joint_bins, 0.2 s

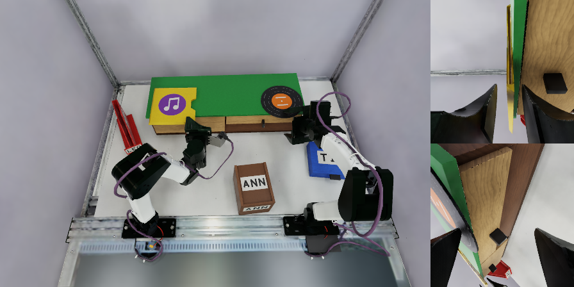R joints 0 77 50 -17 -6 85, 379 -249 141, 70 11 -71, -70 -10 -71, 92. L joints -43 101 31 71 -44 92, 377 146 167, 100 1 0, 0 2 -100, 31. Camera -178 35 956, 50 1 -87, -1 -100 -2

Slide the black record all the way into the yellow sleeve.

128 128 130 131 128 130 254 128 128 128 128 128 128 83
